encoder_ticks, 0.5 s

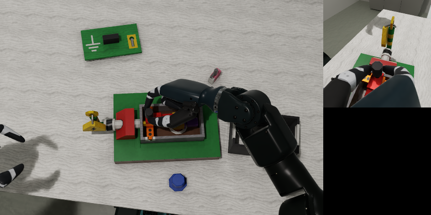R joints -64 -19 42 31 6 0 46, 482 69 127, -41 75 -52, 88 47 -1, 15, tips -7 75 198, 0 109 196, -12 80 139, -35 88 135, -57 99 133. L joints -108 102 -129 -39 -49 1 21, 345 282 225, 14 -87 -47, 96 24 -16, 44, tips -16 74 181, -7 170 173, 5 111 123, 28 117 119, 51 127 115. Camera 196 -3 1006, 33 5 -94, 14 -99 0
1321,1836,2525,2402,2111,2053,2574,15,-7,75,198,0,109,196,-12,80,139,-35,88,135,-57,99,133,820,3211,585,1602,1490,2063,2292,44,-16,74,181,-7,170,173,5,111,123,28,117,119,51,127,115

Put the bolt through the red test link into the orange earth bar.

1333,1839,2533,2409,2102,2047,2566,0,-7,75,198,0,109,196,-12,80,138,-35,88,135,-57,99,133,820,3211,585,1602,1490,2063,2292,48,-16,75,181,-7,169,173,5,111,123,28,117,119,51,127,115
